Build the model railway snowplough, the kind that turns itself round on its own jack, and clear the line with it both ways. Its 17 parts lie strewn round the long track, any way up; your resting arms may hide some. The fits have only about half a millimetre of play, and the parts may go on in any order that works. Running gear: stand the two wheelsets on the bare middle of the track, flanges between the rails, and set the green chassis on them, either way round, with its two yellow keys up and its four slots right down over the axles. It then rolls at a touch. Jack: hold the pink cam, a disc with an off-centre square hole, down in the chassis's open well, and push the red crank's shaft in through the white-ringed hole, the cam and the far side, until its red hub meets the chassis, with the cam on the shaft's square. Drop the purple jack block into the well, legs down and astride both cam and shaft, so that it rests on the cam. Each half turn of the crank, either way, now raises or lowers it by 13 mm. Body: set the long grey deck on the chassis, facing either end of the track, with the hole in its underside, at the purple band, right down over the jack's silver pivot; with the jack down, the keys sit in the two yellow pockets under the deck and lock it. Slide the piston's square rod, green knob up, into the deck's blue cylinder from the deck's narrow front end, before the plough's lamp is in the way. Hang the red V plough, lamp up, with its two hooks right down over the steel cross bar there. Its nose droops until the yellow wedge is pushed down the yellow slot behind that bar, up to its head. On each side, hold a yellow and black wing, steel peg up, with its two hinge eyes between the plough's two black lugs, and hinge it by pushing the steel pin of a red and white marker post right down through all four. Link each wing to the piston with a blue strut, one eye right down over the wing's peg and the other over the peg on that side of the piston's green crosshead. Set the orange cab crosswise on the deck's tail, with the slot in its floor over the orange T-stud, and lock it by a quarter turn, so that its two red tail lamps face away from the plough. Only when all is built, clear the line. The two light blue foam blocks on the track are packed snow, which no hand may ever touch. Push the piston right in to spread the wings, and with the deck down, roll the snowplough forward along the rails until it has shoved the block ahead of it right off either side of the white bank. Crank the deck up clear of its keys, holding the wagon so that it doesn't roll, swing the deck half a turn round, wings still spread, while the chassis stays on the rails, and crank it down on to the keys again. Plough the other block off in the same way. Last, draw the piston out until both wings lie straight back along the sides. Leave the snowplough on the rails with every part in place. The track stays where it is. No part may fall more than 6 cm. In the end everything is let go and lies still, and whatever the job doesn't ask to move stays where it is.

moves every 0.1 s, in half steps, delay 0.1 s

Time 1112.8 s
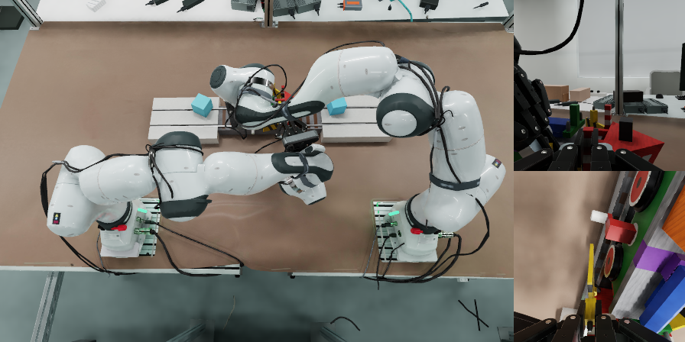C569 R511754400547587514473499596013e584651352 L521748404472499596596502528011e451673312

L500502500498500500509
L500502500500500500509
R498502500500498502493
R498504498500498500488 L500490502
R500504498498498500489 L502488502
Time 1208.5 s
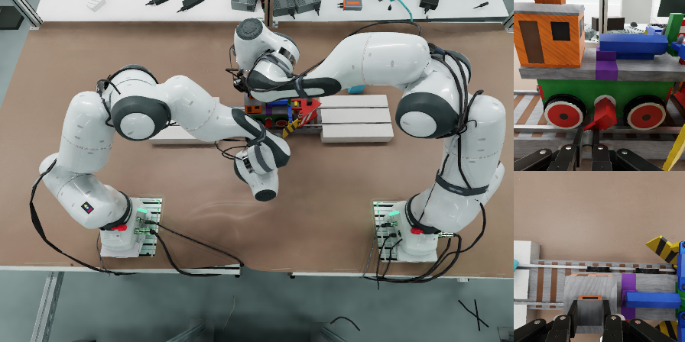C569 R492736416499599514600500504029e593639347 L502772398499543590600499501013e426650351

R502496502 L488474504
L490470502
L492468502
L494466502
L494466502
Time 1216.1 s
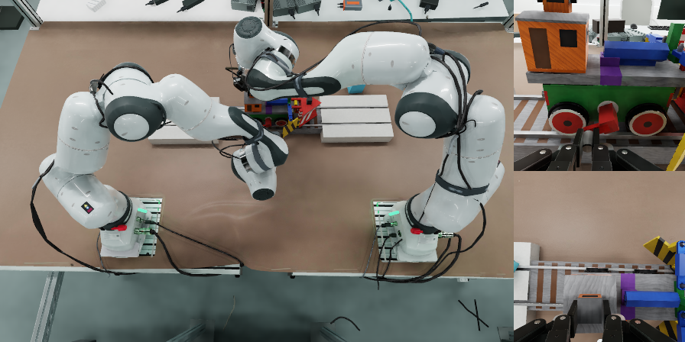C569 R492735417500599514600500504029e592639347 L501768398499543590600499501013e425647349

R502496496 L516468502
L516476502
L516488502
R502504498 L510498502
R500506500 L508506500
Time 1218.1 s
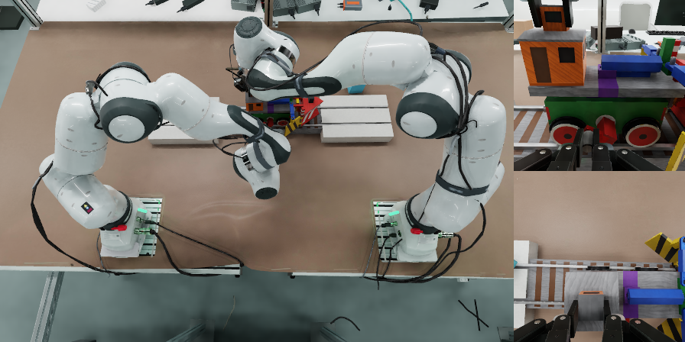C569 R492735416500599514600499504029e593639347 L503763398499542591600500501013e424645347

R496496502 L496506500
L496506500
L496506500
R498496502 L504502500496500500490
R498494502 L510498500
R498492502 L518496498494500500490
R498492502 L520494498494500500490
R498492500 L524494498492500502490
R498492500 L524496498490500502490
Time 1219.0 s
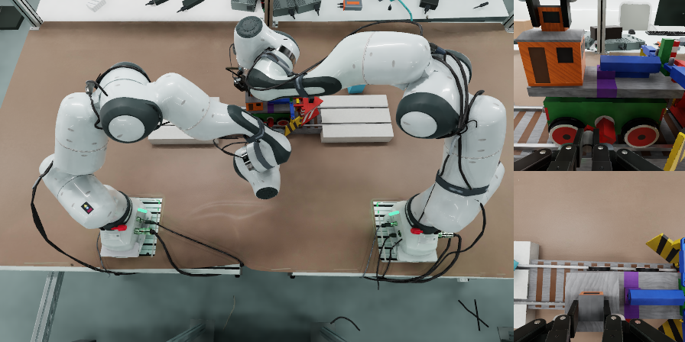C569 R492735416500599514600500504029e593639347 L504762398500542591600499501013e424645347

R498494500 L522500498490500502490
R498494500 L518504498490498502490
R496496498 L520504498490498502490
R496496498 L524506498488500500490
R496496498 L522506498490500500490
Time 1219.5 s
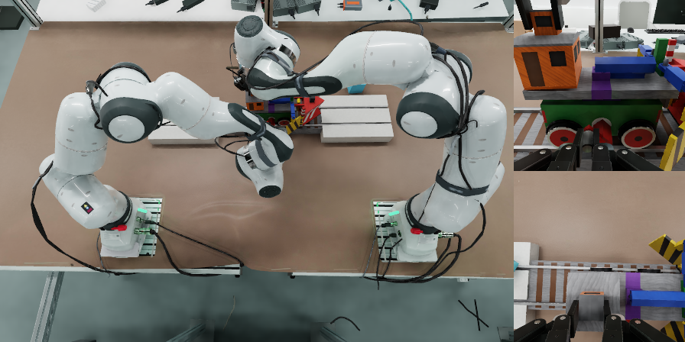C569 R492735416500599514600500504029e593639347 L506761398499543590600500501013e424645347

R496496498 L522508498490500500490
R496496498 L522508498490500500490
R496496498 L520508498490500498490
R496496498 L520508498490500498490
R496496498 L520508498490500498490
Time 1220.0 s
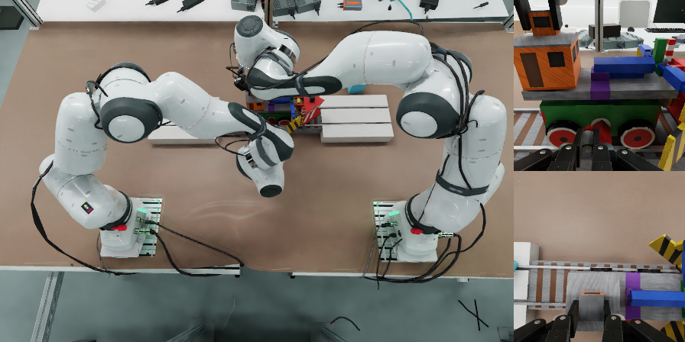C569 R492734416500599514600500504029e593639347 L506761398499543590600500501013e424645347

R496498498 L518510496490500500490
R496498498 L516510496490500500490
R496500498 L512512496490500500490
R496500498 L512512496492500500490
L512512496492500500490
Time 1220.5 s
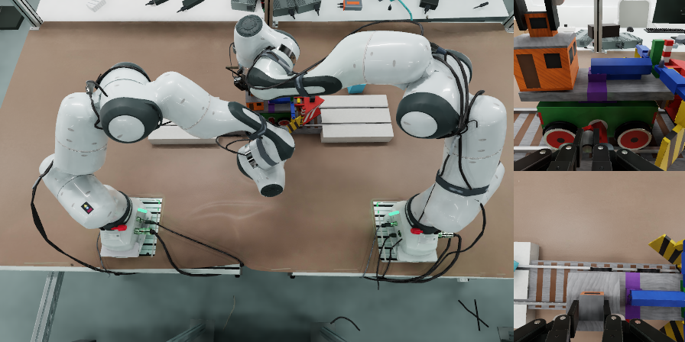C569 R492734416500599514600499504029e593639347 L507761398500544590600500501013e424645347

L512512496492500500490
L516512496492500500490
L522510494494500500490
L522510494
L524510494494500500490
L526512494494500500490
R496498500 L526512494492500500490
R496498500 L528512494492500500490
R496498500 L528512494492500500490
R496500502 L526514494492500500490
R496500502 L524514494492500500490
R496500502 L522514494492500502490
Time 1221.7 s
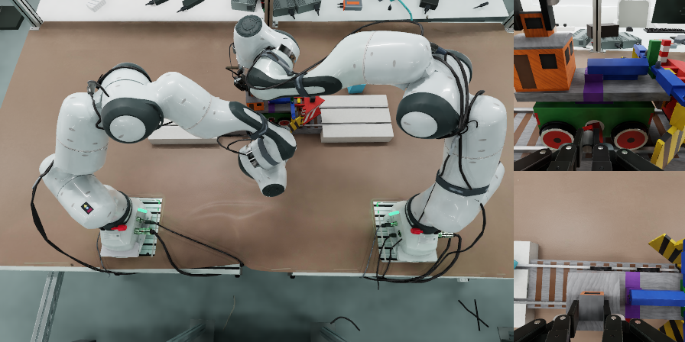C569 R493734416500599514600499504029e593639346 L509761398500544590600499501013e424646347

R496500502 L520514494492500502490
R496500502 L518514494492500502490
R496500502 L518516494492500500490
R496500502 L516516494492500500490
R496500502 L516514494492498500490
R496500502 L508514496492498500490
R496500502 L500512498494498500490
R496500502 L500512498494500500490
R496500502 L500512498494500500490
R496500502 L500512498494500500490
R496500502 L500512498494500500490
R496500502 L500512498494500500490
R496500502 L500512498494500500490
R496500502 L500512498494500500490
R496500502 L500512498494500500490
R496500502 L500512498494500500490
R496500502 L500512498494500500490
R496500502500500502522 L500512498494500500522
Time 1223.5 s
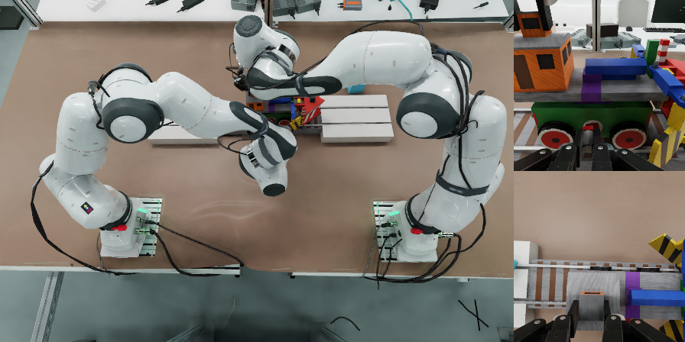C569 R493734416500599514600499504029e593639346 L509761398500544590600500501013e425646347

R496500502500500502522 L500512498494500500522
R496500502500500502521 L500512498494500500522
R504508502500502500508 L498514498494498502512
R510516500 L490518496494498502500
R512516500 L484520496494498504500
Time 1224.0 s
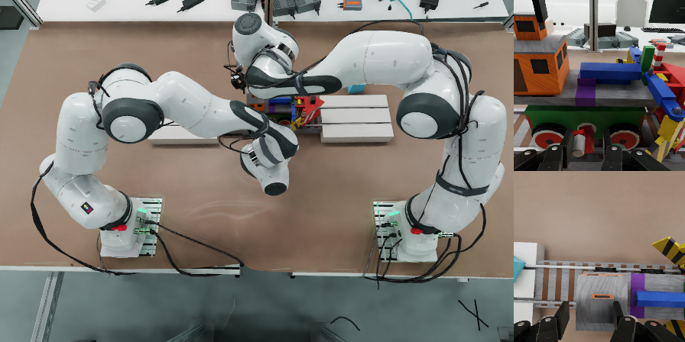C569 R491732416499599514600501504052e593639346 L511760398501544590600499500034e425646347

R512516500 L484518496494498502500
R510516500 L484516496
R508512502 L486510498
R504506502 L490504498
L494500500
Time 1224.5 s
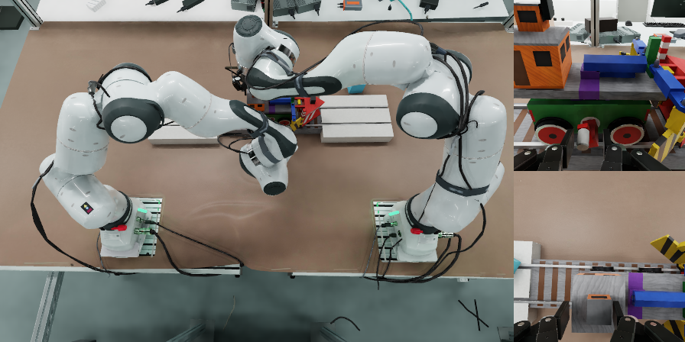C569 R492734416500599514600500504052e593639346 L510762398500547588600500500034e425646348

hold
hold
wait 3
R500482498 L498490486
R500466496 L498482472
R502450494500504500500 L500474456
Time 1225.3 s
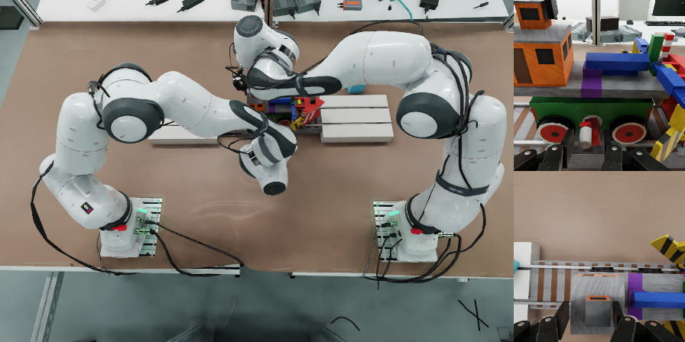C569 R492734416499599514600500503052e593639346 L509763397499547588600500501034e425646347

R504440492498508500500 L501464446
R512440490498518500500 L497454442504502502500
R518444488496528500500 L491448444504502502500
R526452490494548502500 L466440456496508510500
R532456494492564504500 L444434467488514516500
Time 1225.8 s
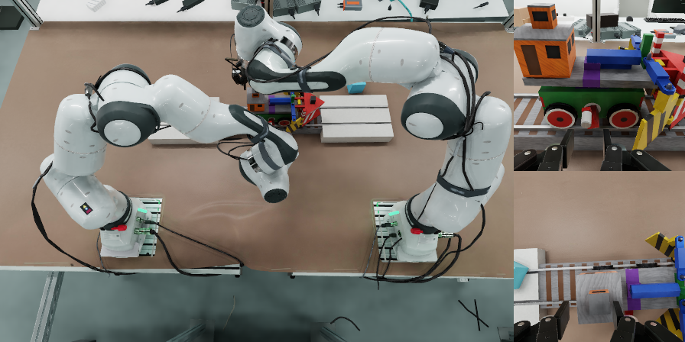C569 R492726416498599513600503493052e594637345 L509760389499550587600500501034e423642344

R542462498490586506500 L416430495478524522500
R548468500490602506500 L394428519472532526500
R552478498490612506500 L376428541468538528500
R554488495488618504500 L364428547468540528500
R556512491488616502500 L362430545470542526500
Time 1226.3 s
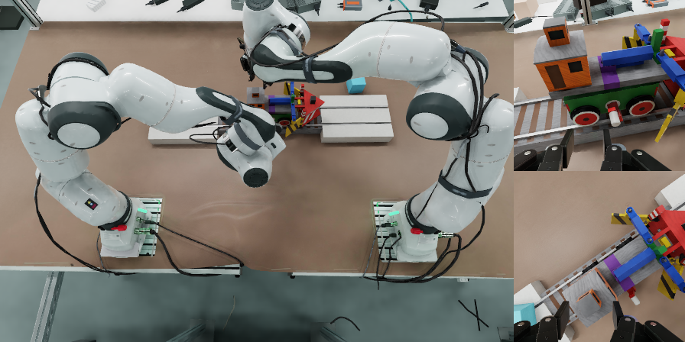C569 R498721417497600508577507437052e597635344 L497752389505566575598512483034e407628336

R558530489488614502500 L366432541472544524500
R554556489490600500500 L376438537476544520500
R548574488492588500500 L388442533480542518500
R536580488494568500500 L400450529484540514500
R528580488494554498500 L410456525484538512500
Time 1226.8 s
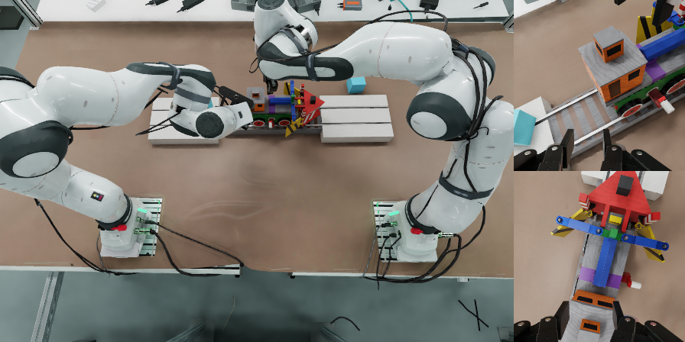C569 R506730418499600502520502402052e598634343 L475742397512582556588517455034e388618318

R518570490496534498500 L416462521484536510500
R508562494498520498500 L422466515484536510500
R500542496500510500500 L426466513484538508500
R498524496 L428466511482540508500
R496510496 L428466509482540506500
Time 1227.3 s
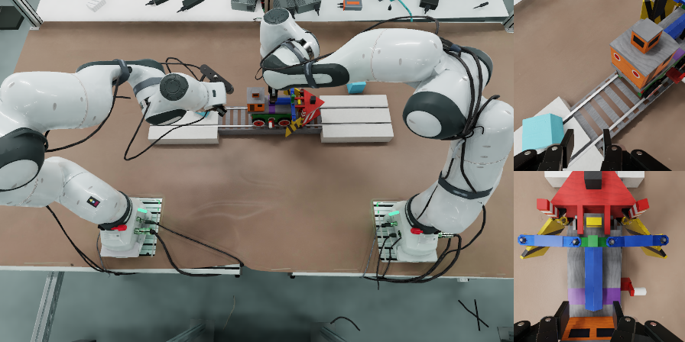C569 R509742417499600499500499400052e597635344 L459736405519589542575515436034e377617310

R498500496 L426468507480540508500
R498498496 L430470505480540506500
R498500496 L434468503480540504500
R498500496 L442468505482538502500
R498500496 L448466508482536502500
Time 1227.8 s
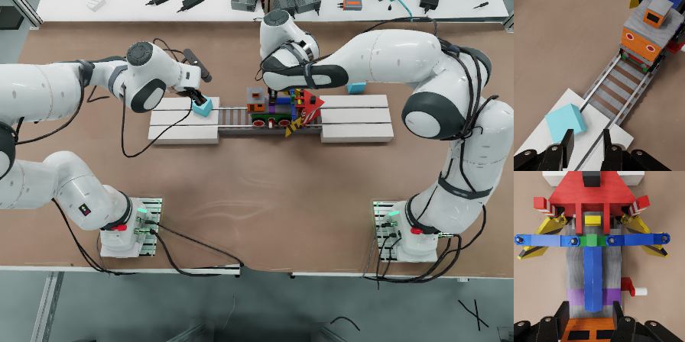C569 R509743417499600500499500400052e596635344 L444731409525593527559508420034e364617310

L458470506484532502500
L466472506486530502500
L484480500490522500500
L496486496494514500500
L506490492496510502500
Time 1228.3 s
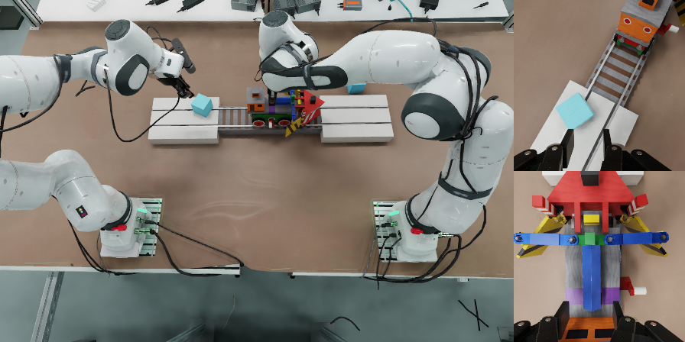C569 R509743416499600500500500400052e596635344 L435727412528595516546502411034e357618311

L508492490496508502500
L508492490496508502500
L506490492496506502500
L504490494
L502492498
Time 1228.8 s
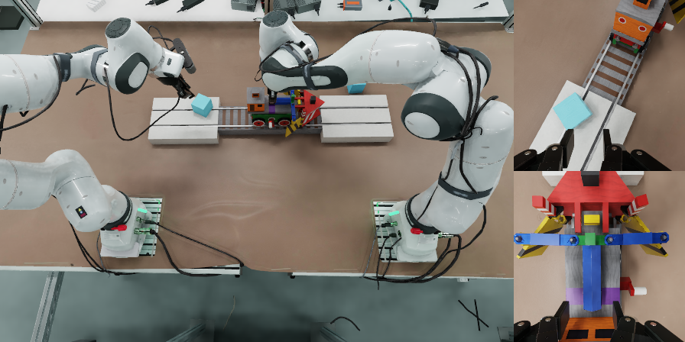C569 R509743417499600500499500400052e596635344 L436727411528595514544501410034e357618311

hold
hold
hold
hold
hold
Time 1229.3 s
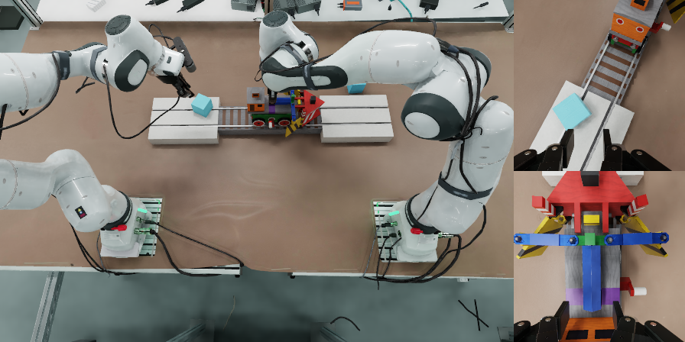C569 R509743416499600500499500400052e596635344 L436726411528595513543500410034e357618311

hold
R500504500500500500495
R500510500500498500495
R500510500
R500516500
R500518500
R498516502
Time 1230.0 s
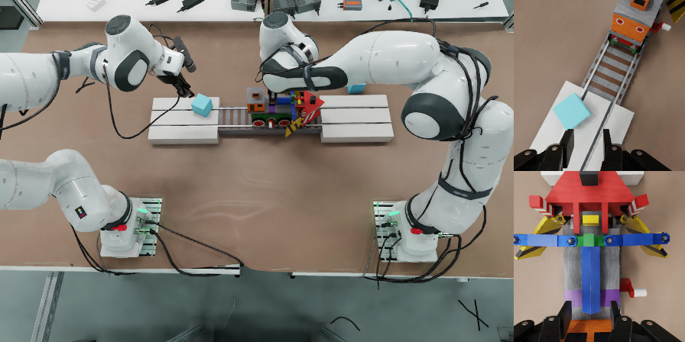C569 R509744416499600500499500400046e596635344 L436726411528595513543500410034e357618311

R498518502
R496520504
R496520504
R496522504
R494524504
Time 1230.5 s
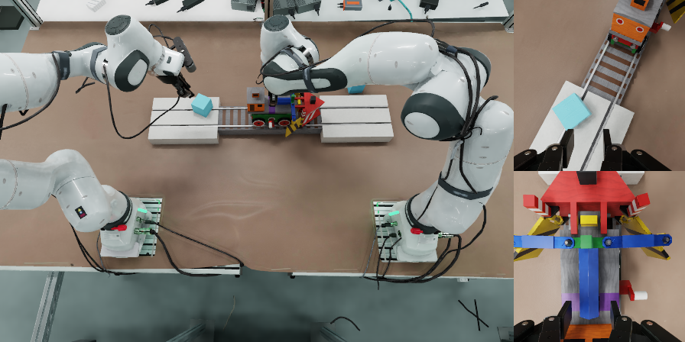C569 R510746416499600500499500400046e596635344 L436726411528595513543500410034e357618311

R494522506
R494524506
R494524506
R494522506
R494516506
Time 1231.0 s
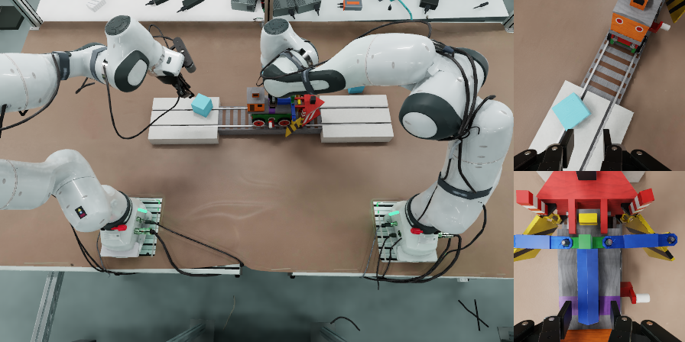C569 R510749416499600500500500400046e595636345 L436726411528595513543500410034e357618311

R494512506
R494508506
R494508506
R494508506
R494508506
R496506506
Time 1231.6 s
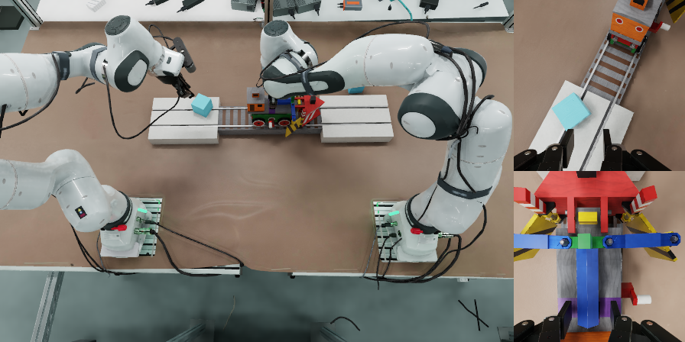C569 R510750416499600500500500400046e595636345 L436726411528595513543500410034e357618311

R496502504
R496498504
R496496504
R498498504
hold
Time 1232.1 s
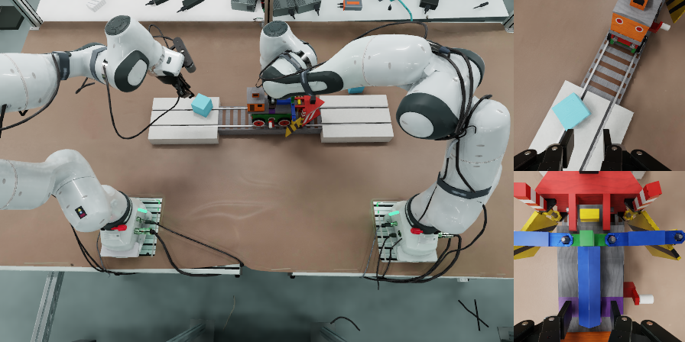C569 R509751416499600500500500400046e594637345 L436726411528595513543500410034e357618311

hold
hold
hold
hold
hold
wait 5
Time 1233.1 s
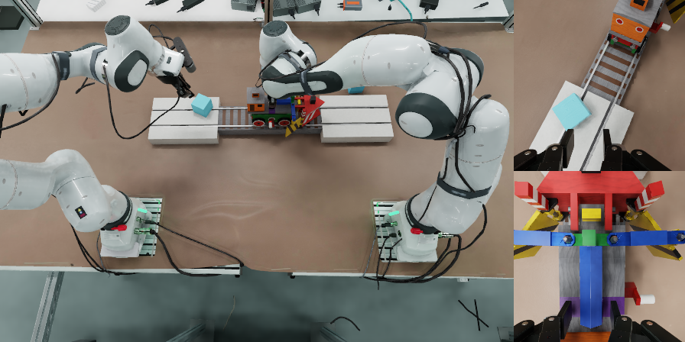C569 R509751417499600500500500400046e594637346 L436726411528595513543500410034e357618311

R500498498500500500460
R500498498500500500460
R500498498500500500460
R500498498500500500471
R500498500500500500476
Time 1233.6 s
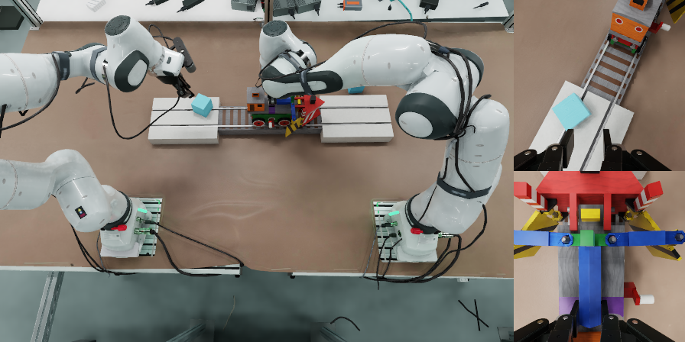C569 R509751416499600500500500400025e594637346 L436726411528595513543500410034e357618311

R500498500500500500476
R500498500500500500476
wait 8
R500498500500494500490
R500498500500490500490
R500498500500482500490
R500498500502476500490
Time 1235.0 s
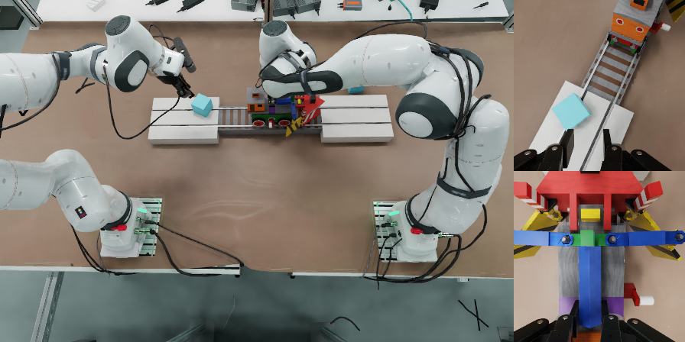C569 R509751416500600500503500400025e594637346 L436726411528595513543500410034e357618311

R500498500502466500490
R500498500502460500490
R500498500502456500490
R500498500502454500490
R500498500502452500490
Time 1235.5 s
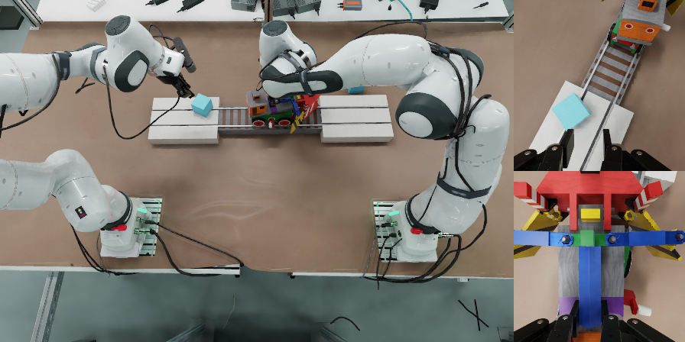C569 R509751416499600499525499403025e594637346 L436726411528595513543500410034e357618311

R500498500502452500490
R500498500502452500490
R500500500504450498490
R500500500504450498490
R500500500504450498490
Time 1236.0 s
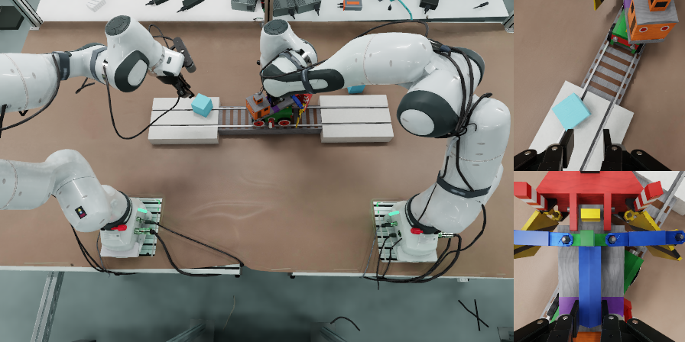C569 R509751416499600498552499415025e595637347 L436726411528595513543500410034e357618311

R500500500504452498490
R500500500504452498490
R500500500504452498490
R500500500504450500490
R500500500504450500490
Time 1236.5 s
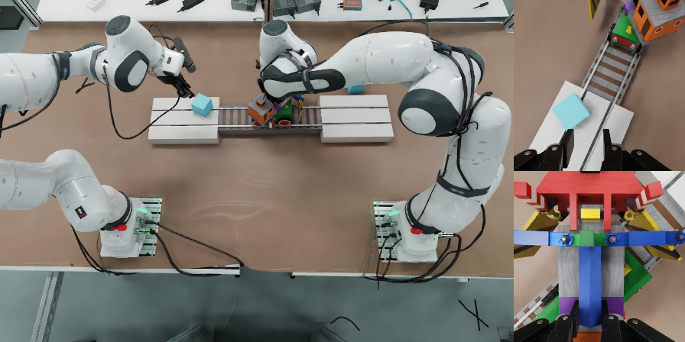C569 R509751416499600498575500434025e596637347 L436726411528595513543500410034e357618311

R500500500504450500490
R500500500504452500490
R500500500504452498490
R500500500504452498490
R500500500504450498490
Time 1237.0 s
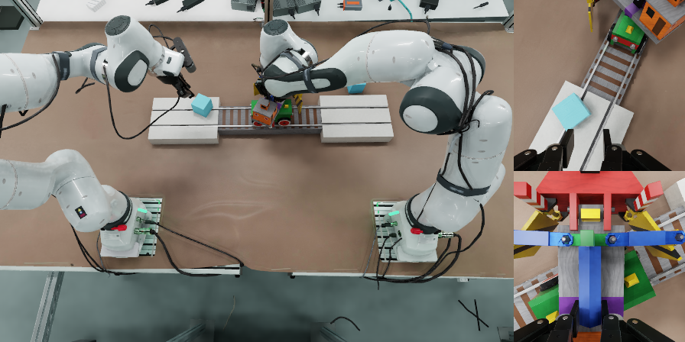C569 R509751416499600498591500459025e597637348 L436726411528595513543500410034e357618311

R500500500504450500490
R500500500504450500490
R500500500504452500490
R500500500504452500490
R500500500504452500490
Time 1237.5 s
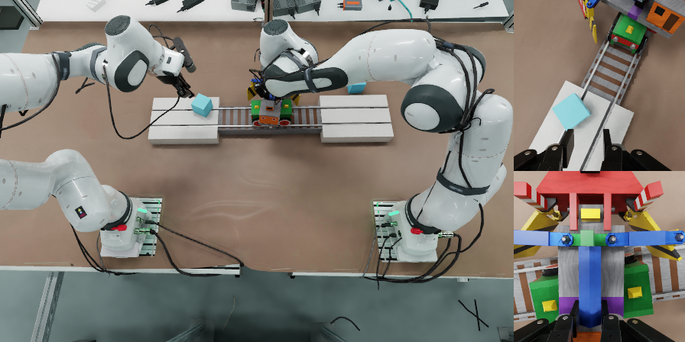C569 R509751416499600498599501489025e597637349 L436726411528595513543500410034e357618311

R500500500504450500490
R500500500506450498490
R500500500506450498490
R500500500506450500490
R500500500504450500490
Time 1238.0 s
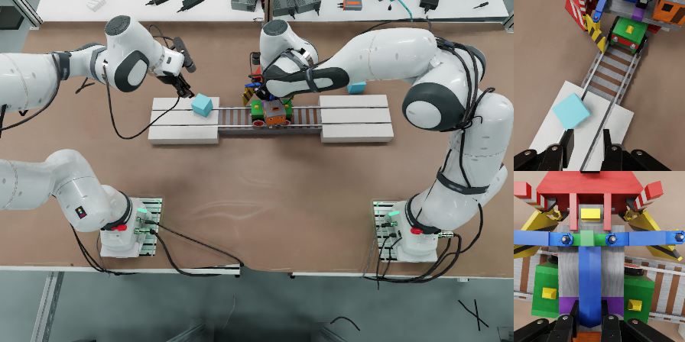C569 R509751416500600498598501519025e598638350 L436726411528595513543500410034e357618311

R500500500504452500490
R500500500504452500490
R500500500504452500490
R500500500504450500490
R500500500504450500490
